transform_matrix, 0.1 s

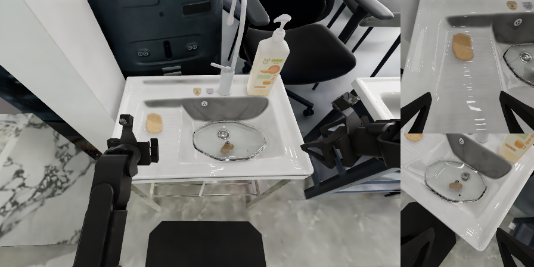R 433 -260 179, 49 37 -79, 61 -79 1, 79. L 473 212 76, 72 0 -69, 0 -100 0, 88. Base. Camera 217 26 568, 51 0 -86, 0 -100 0
right matrix: 0.620 0.612 0.491 0.433 0.487 -0.791 0.371 -0.260 0.615 0.009 -0.788 0.179; gripper: 0.079
left matrix: 0.695 0.001 0.719 0.473 -0.001 -1.000 0.002 0.212 0.719 -0.002 -0.695 0.076; gripper: 0.088
base: 0.000 0.000 0.000

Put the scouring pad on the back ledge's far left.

left matrix: 0.694 0.001 0.720 0.473 -0.001 -1.000 0.003 0.212 0.720 -0.003 -0.694 0.076
base: 0.010 -0.001 0.002
